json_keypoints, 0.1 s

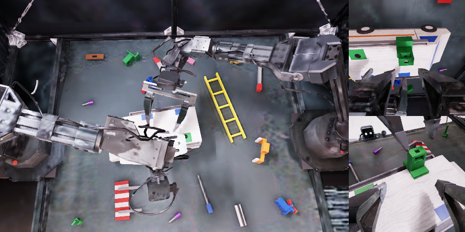R 30 50 142, -88 29 -38, 31 95 2, 68. L -28 81 176, 30 15 -94, -16 98 10, 37. Camera -188 29 822, 34 -2 -94, -3 -100 1
{"right": {"points": [135.1, 15.2, 188.1, 16.2, 8.3, 141.7, 43.5, 92.3, 143.3]}, "left": {"points": [-64.4, 62.9, 289.6, -33.0, 108.8, 179.4, -23.8, 52.4, 173.5]}}

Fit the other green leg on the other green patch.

{"right": {"points": [134.8, 15.3, 188.3, 16.0, 8.3, 141.7, 43.2, 92.3, 143.3]}, "left": {"points": [-67.2, 60.7, 294.0, -36.2, 105.2, 183.2, -27.8, 48.8, 177.7]}}
